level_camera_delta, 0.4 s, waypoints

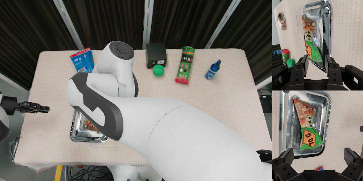R -173 678 265, -43 90 -4, -90 -43 -9, 85. L -401 760 232, 83 56 5, -56 83 6, 30. Camera 879, 1 92 39, 100 -1 0

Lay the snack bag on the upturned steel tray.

R501502500500499499499 L500500500500500500501
